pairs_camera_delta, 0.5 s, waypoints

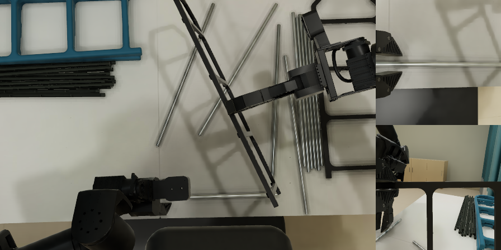R 90 -36 905, -93 31 21, 23 1 97, 12. L -56 175 1099, 25 16 96, 3 99 -17, 26. Camera 1156, 0 -17 -99

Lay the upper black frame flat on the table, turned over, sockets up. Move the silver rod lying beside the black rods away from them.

R: position x=-82 y=-4 z=-13 rotation rx=-8.4 ry=-12.2 rz=+5.0 grip=-12 | L: position x=-35 y=-72 z=-55 rotation rx=+6.1 ry=+25.3 rz=-9.3 grip=+7
